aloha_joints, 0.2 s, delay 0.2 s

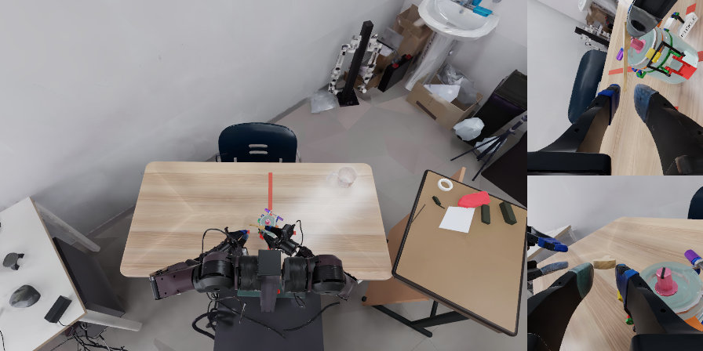R joints 4 28 -51 77 32 21 39, 249 30 157, 56 83 3, 78 -52 -34, 20. L joints 2 -62 52 100 22 24 -15, 228 100 163, 69 -68 -26, -51 -20 -84, 13. Camera -195 22 1337, 51 1 -86, 2 -100 0
[0.043, -1.073, 0.904, 1.742, 0.390, 0.413, -0.262, 0.15, 0.061, 0.483, -0.897, 1.352, 0.562, 0.363, 0.677, 0.22]

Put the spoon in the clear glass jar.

[0.102, -1.154, 0.861, 1.911, 0.146, 0.346, -0.068, 0.15, 0.196, 0.506, -0.852, 1.614, 0.692, 0.170, 0.105, 0.00]
